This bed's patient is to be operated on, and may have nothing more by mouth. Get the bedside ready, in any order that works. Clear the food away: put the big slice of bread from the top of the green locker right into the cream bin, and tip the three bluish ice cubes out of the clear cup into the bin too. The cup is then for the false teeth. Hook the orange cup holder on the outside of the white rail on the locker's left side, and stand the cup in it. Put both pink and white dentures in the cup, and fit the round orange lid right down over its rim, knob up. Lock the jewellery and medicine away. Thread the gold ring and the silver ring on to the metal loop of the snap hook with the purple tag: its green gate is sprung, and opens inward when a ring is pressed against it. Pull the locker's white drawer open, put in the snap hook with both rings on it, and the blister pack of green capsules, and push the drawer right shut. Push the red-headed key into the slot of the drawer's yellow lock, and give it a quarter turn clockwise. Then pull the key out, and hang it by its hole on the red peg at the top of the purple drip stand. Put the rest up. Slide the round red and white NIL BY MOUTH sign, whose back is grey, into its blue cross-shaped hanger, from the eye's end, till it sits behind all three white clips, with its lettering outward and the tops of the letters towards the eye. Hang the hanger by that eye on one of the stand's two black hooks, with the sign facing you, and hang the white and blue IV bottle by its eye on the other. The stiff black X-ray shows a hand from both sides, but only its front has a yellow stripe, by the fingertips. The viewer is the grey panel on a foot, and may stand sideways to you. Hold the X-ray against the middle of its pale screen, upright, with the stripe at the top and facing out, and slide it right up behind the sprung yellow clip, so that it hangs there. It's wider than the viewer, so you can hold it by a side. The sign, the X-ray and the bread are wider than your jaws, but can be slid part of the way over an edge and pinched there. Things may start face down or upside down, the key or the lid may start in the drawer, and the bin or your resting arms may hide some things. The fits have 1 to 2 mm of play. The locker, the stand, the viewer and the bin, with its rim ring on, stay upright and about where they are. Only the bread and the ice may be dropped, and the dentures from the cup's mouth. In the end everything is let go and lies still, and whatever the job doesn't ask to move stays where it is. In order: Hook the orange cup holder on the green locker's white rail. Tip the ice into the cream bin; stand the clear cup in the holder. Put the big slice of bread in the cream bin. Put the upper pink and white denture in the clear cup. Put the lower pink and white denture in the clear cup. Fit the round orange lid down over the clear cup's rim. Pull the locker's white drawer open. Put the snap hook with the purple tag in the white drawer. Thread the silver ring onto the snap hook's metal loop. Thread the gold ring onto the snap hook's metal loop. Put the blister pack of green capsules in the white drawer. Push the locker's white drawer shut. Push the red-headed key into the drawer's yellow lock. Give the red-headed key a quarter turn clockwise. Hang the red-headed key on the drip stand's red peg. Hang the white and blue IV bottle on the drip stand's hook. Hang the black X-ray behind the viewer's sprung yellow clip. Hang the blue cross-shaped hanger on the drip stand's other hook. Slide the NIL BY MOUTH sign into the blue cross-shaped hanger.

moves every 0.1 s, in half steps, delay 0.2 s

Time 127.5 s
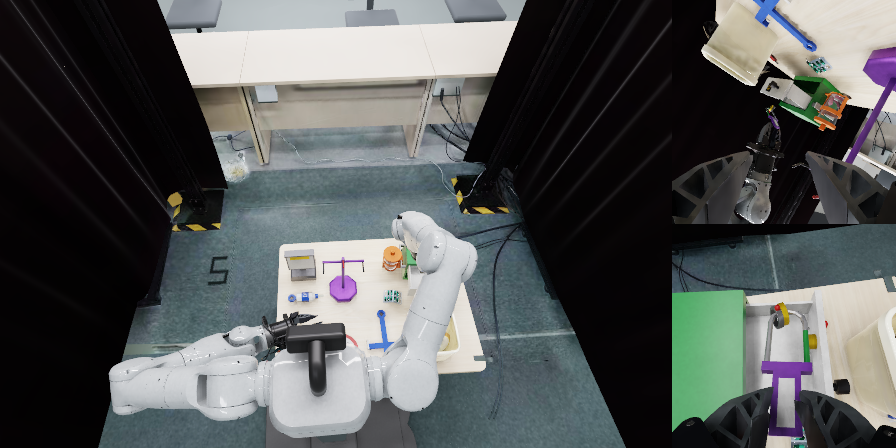C556 R583801399543590496491500400021e563685346 L483800349590521538457548577041e370741287

R503504497
hold
hold
hold
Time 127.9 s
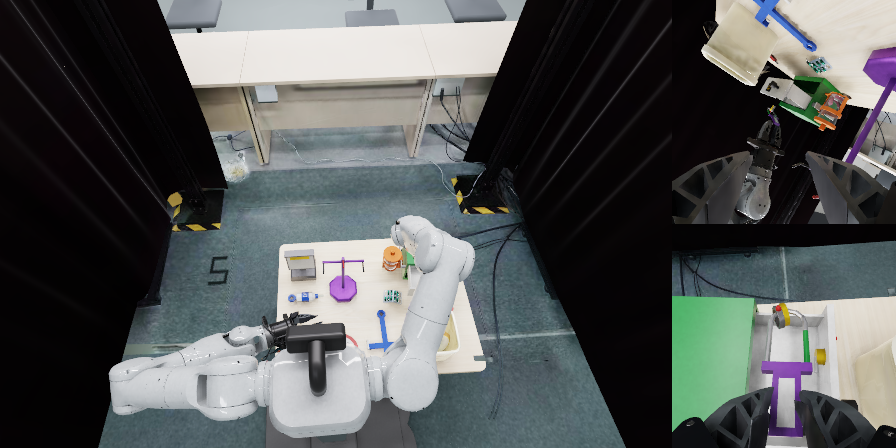C556 R585802399545589498495500400021e562685347 L483800349590521538457548577041e370741287

hold
hold
hold
hold
hold
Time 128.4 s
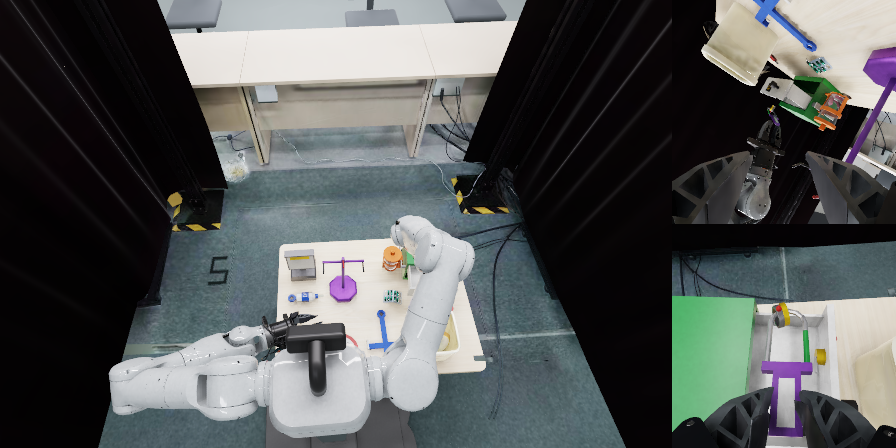C556 R585802399545589498495500400021e562687348 L483800349590521538457548577041e370741287

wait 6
R500522500
R498546499
R497564497
R497570497
R497568497
R498564495
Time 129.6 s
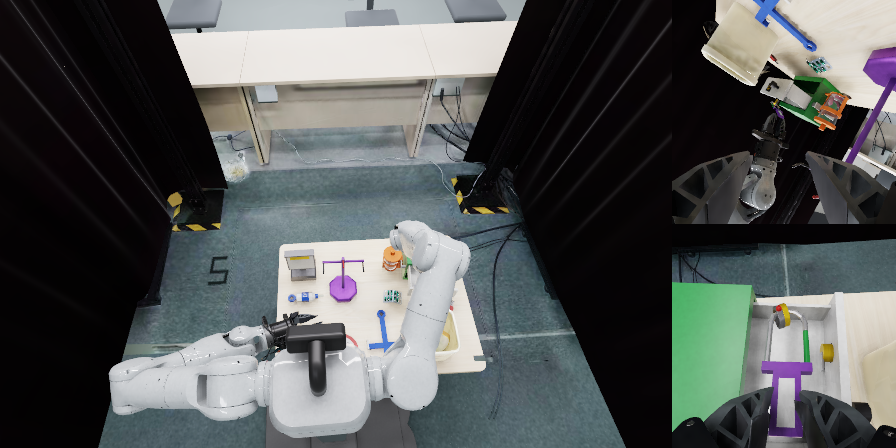C556 R585811400545589499496500400021e561691350 L483800349590521538457548577041e370741287

R499550497
R501536498
R500518500
R498506499
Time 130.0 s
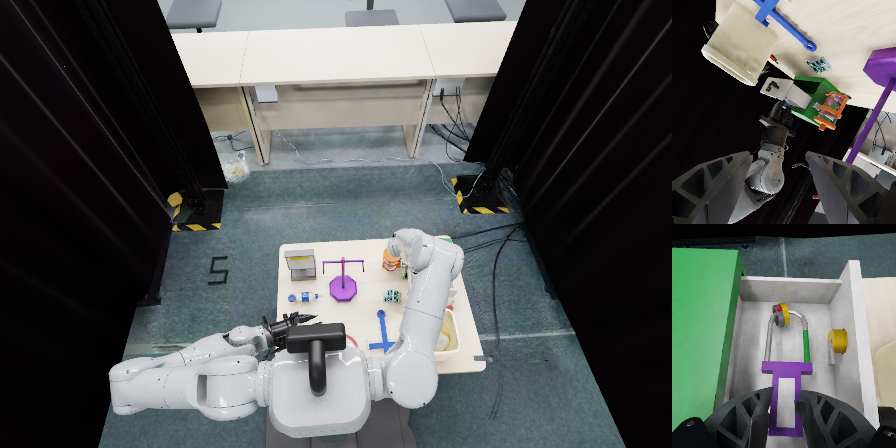C556 R585822399545589498496500400021e561700353 L483800349590521538457548577041e370741287

hold
hold
hold
hold
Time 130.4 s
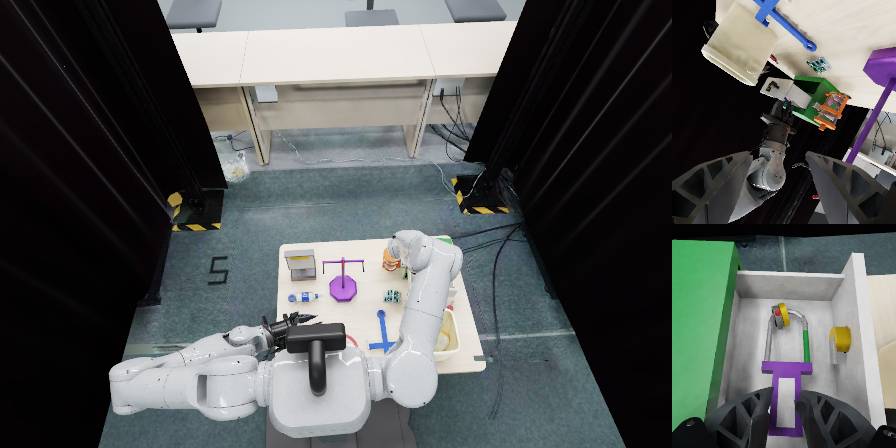C556 R585824399545589498496500400021e561701354 L483800349590521538457548577041e370741287

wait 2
R500500500501500498514
R500500500501500498514
R498500499500500500511
hold
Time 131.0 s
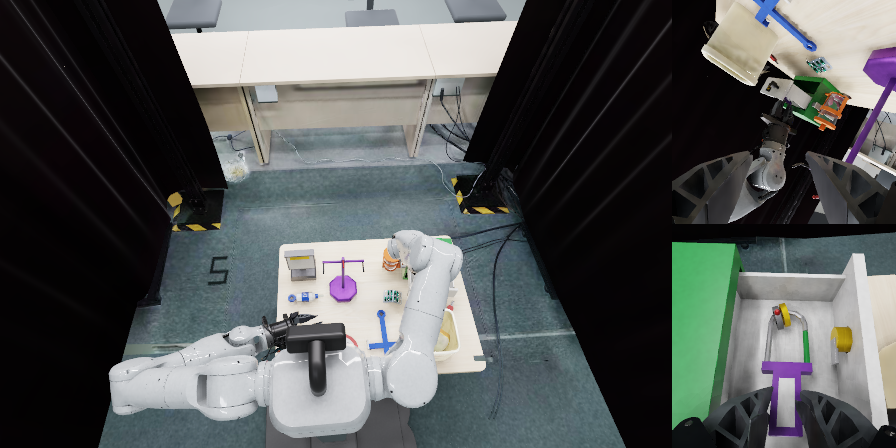C556 R585823399546589498495501400033e561701354 L483800349590521538457548577041e370741287

hold
hold
hold
hold
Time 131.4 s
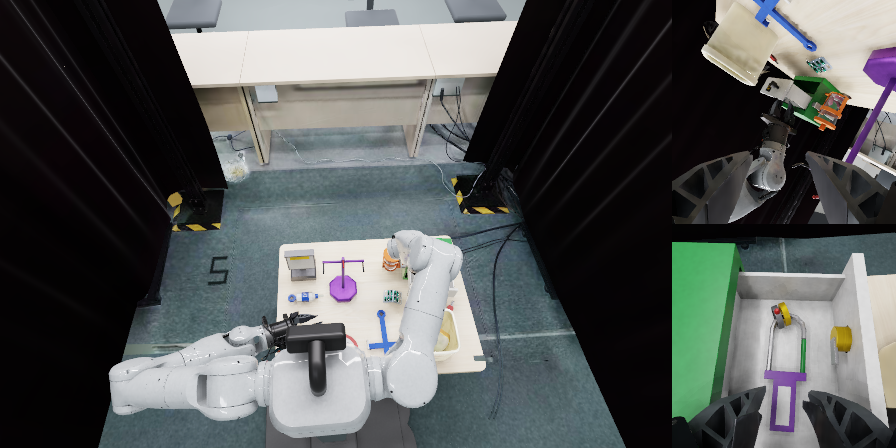C556 R585823399546589498495501400034e561700353 L483800349590521538457548577041e370741287

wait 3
R500474500
R500448500
R502432505
R503432503
R500456494504516506500
R497480486508530512500
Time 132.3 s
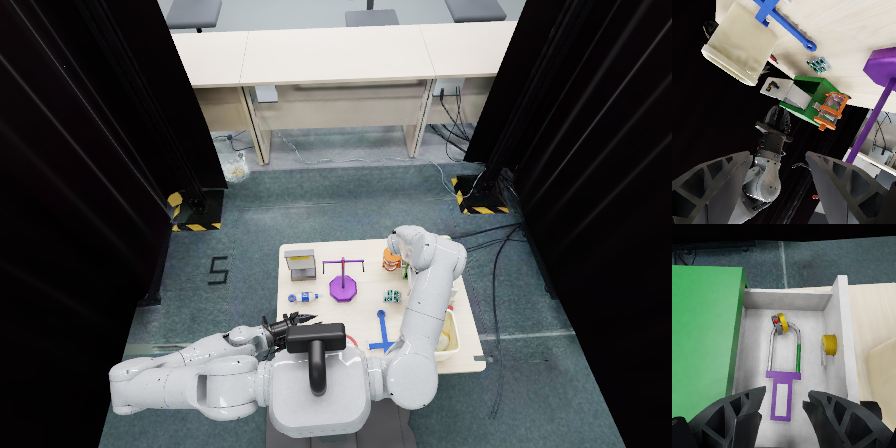C556 R584812399546589498495500400034e563694351 L483800349590521538457548577041e370741287

R494498476512544518500
R489500474515556521500
R485502473515560521500
R484502474515560521500
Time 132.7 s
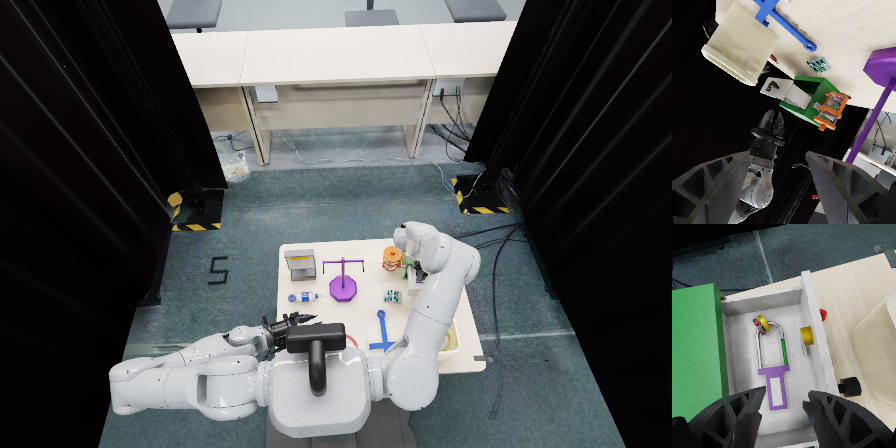C556 R582810394534594493464506407034e570691346 L483800349590521538457548577041e370741287

R481502471516560519500
R481502471519560518500e554498457
R476502469518560516500e540494460
R482500465513562510500
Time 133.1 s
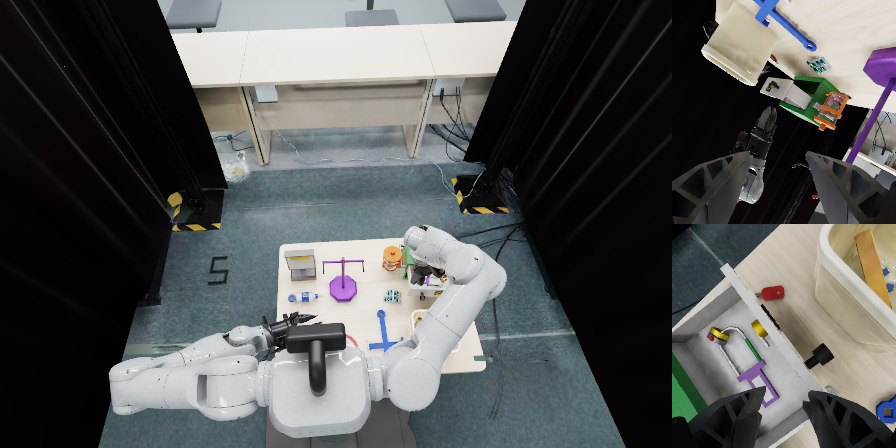C556 R578811388516598494426508434034e583692338 L483800349590521538457548577041e370741287

R477504461509562504500
R472508461506562500500
R471522465504560500500e478484513
R479534466503560497500e474492522
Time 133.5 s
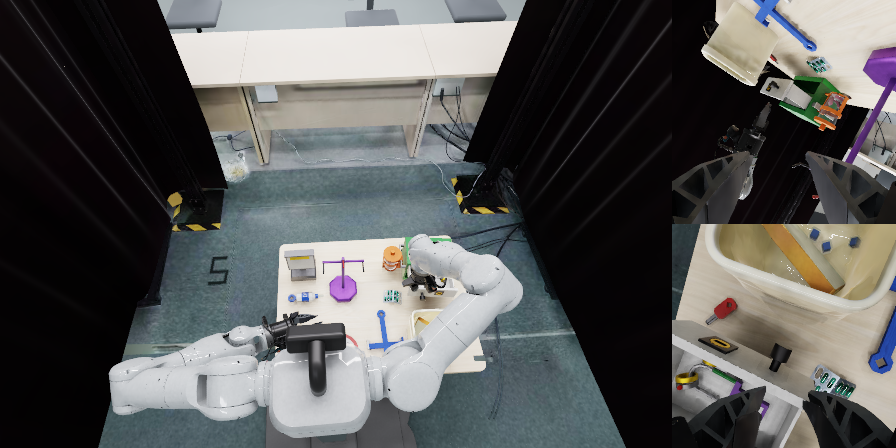C556 R573812381510599496403509477034e587692333 L483800349590521538457548577041e370741287

R479534477504558491500
R472534485504558489500
R460532499503556482500
R455536506500556478500
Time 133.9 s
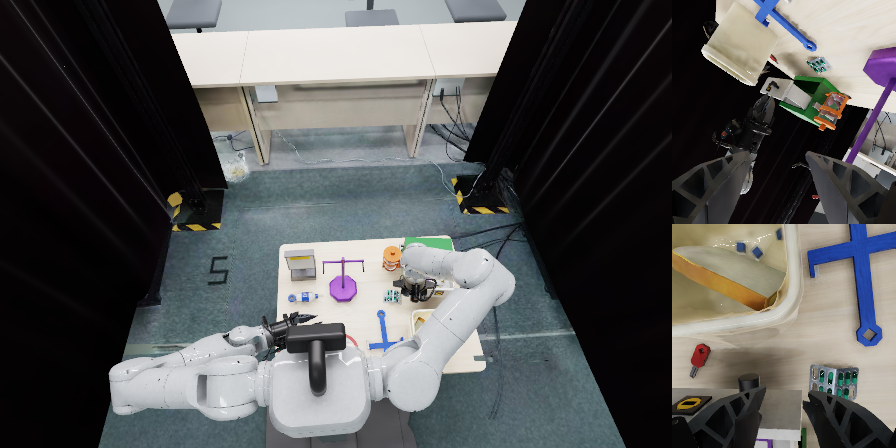C556 R568818377513599495404513524034e581692339 L483800349590521538457548577041e370741287

R452546518501552481500
R458558520502552484500
R470558521509556493500e486570529
R480556522515558500500e513566510
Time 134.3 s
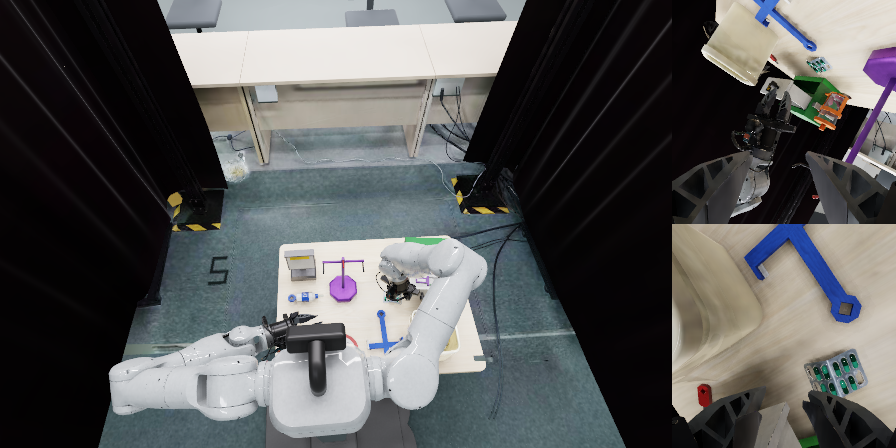C556 R559827380523597489425525561034e573700348 L483800349590521538457548577041e370741287

R492548516519562507500
R496540516520562510500
R502534516516562513500
R501532520516560515500
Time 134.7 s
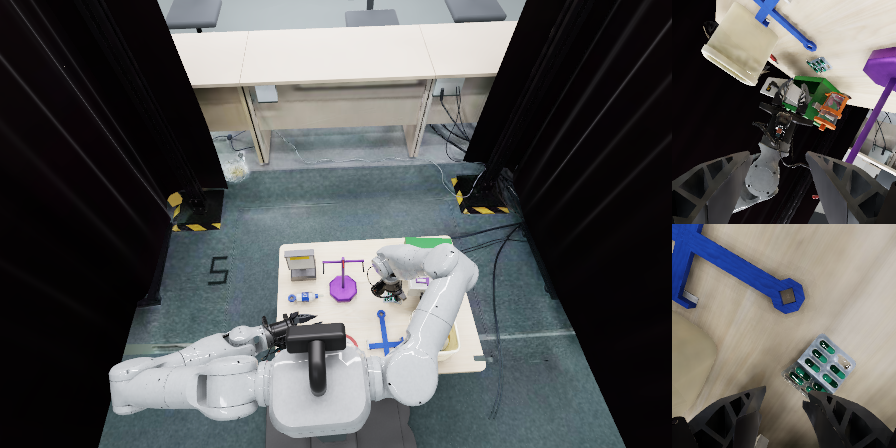C556 R555836385515599493459513590034e574711350 L483800349590521538457548577041e370741287

R503528520512560513500
R503526520508558512500e535548477
R505520521507542509500e527540481
R506518513503528508500
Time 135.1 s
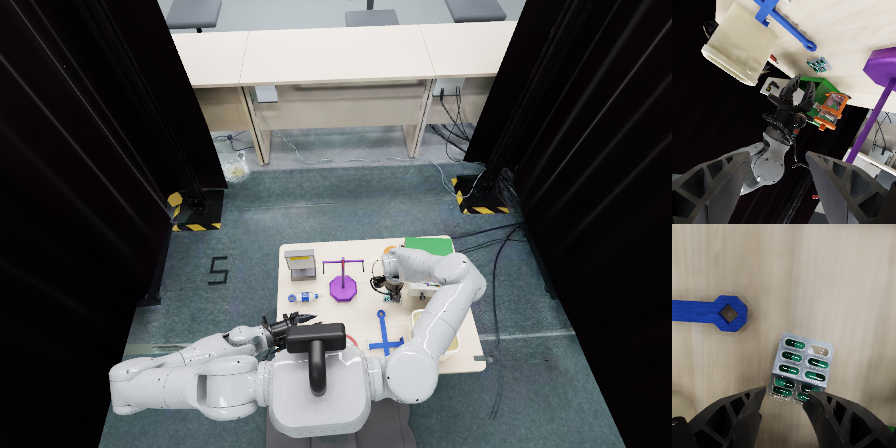C556 R555841389505600498495502600034e580717347 L483800349590521538457548577041e370741287

R508510507501514503500
R507504503
R504502500
R504502500
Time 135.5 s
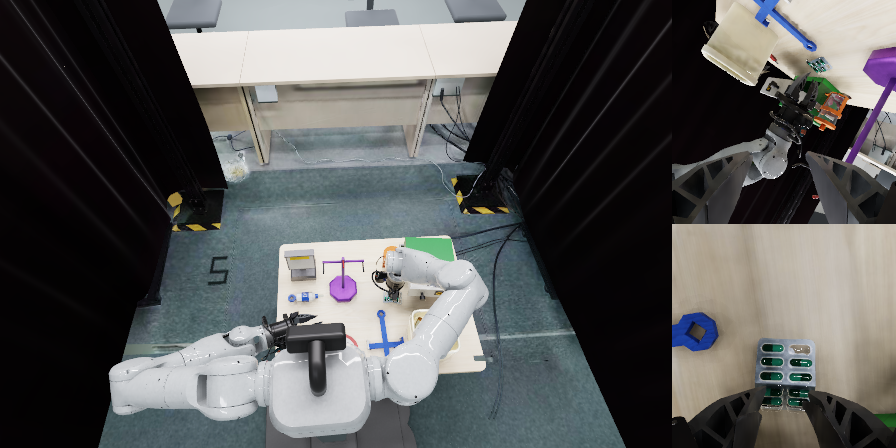C556 R555843391500600500512500599034e583722345 L483800349590521538457548577041e370741287

R504502500
R504502500
R504500500
R504500500
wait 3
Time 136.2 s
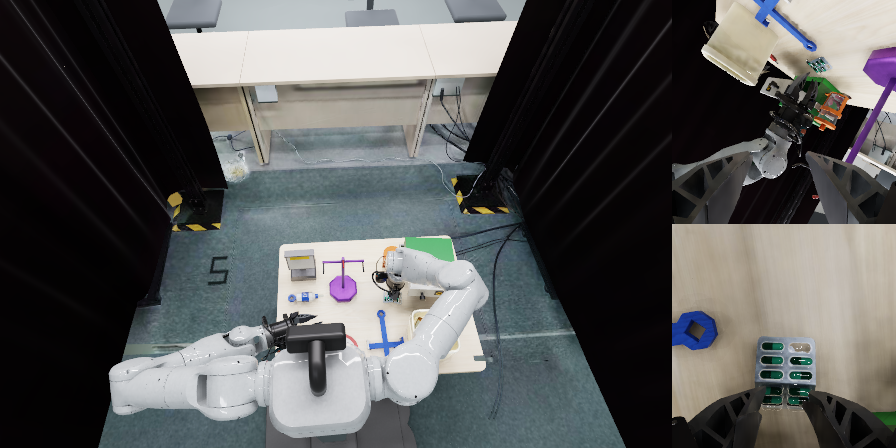C556 R555843391500600500513500599034e583722345 L483800349590521538457548577041e370741287

R504510501500500500540
R506518500500498500540
R505526498500498500528
R503528497500498500509
R501536496
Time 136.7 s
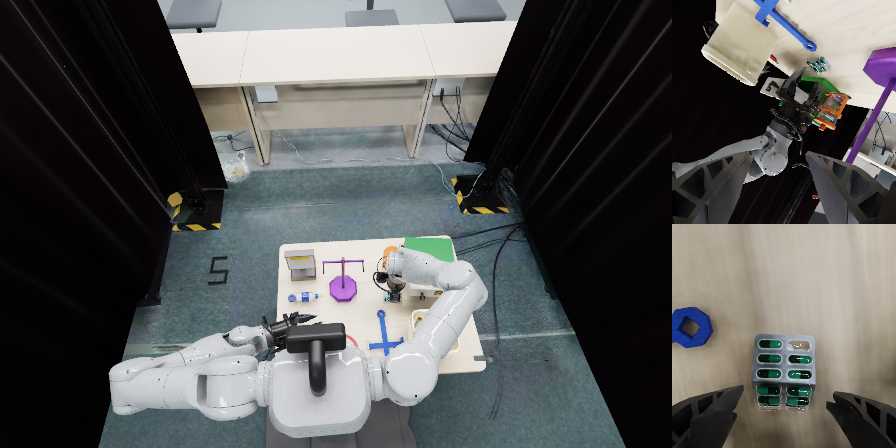C556 R557846391500600500513499599074e582724345 L483800349590521538457548577041e370741287

R501540498
R499532497
R496522499
R496512500
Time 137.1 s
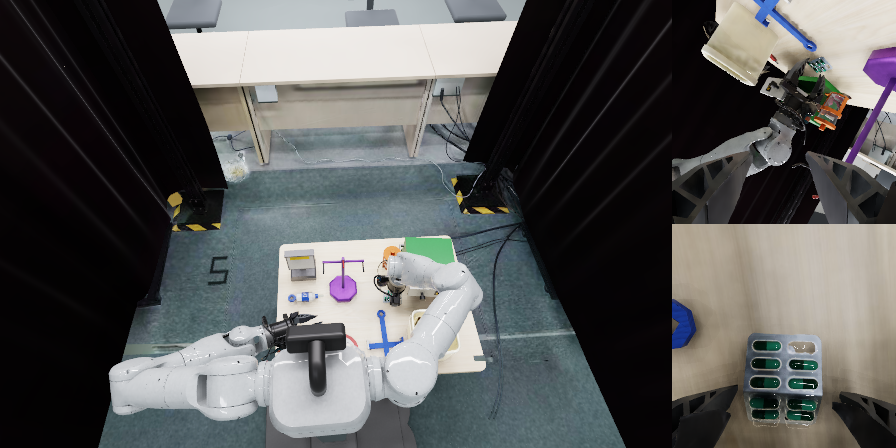C556 R558852391501600500512500599076e581727346 L483800349590521538457548577041e370741287

R496504500
hold
R496500500
R496500500
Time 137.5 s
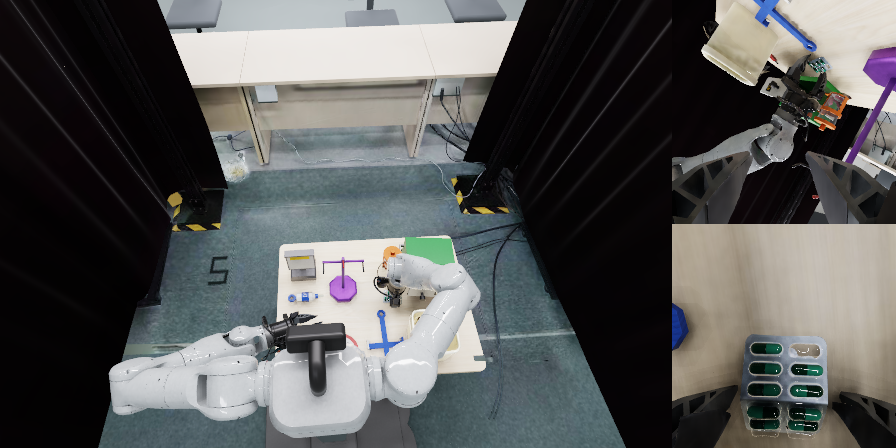C556 R557854391500600500512500599076e580729346 L483800349590521538457548577041e370741287

R496500500
R496500500
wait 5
R500500500500500500460
R500500500500500500460
R500500500500500500460
R500500500500500500460
R500500500500500500460
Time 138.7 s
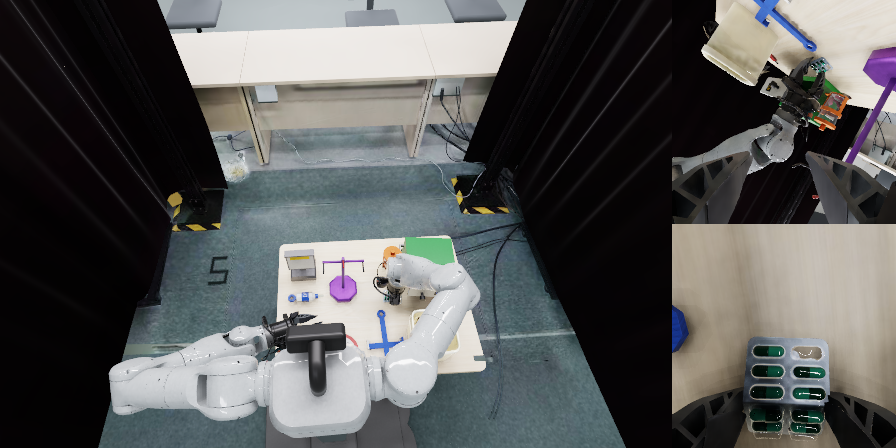C556 R557854391500600500512500599054e580729346 L483800349590521538457548577041e370741287

R500500500500500500460
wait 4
R500472500
R500446500
R496424509508498507490
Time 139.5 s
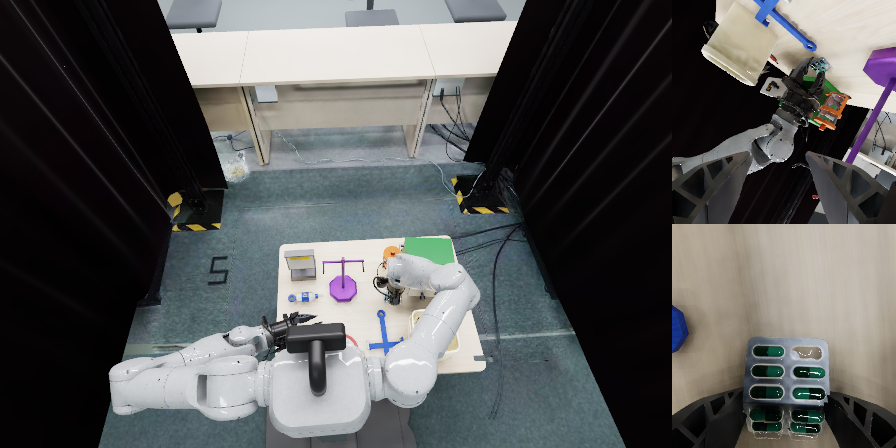C556 R556853390500600500512500599054e582727345 L483800349590521538457548577041e370741287

R489416513514498514490
R485406522518492520490
R483400532522486521490e558468439
R500402532515478510490e543472452
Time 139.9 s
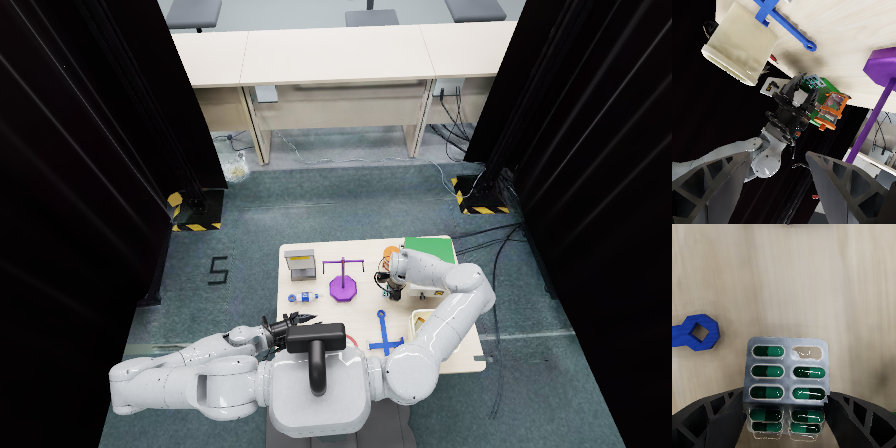C556 R553837393491599507508494599054e589719340 L483800349590521538457548577041e370741287

R512408529507470498490
R528418522502466490490
R541426510500464485490
R553450508504456484490
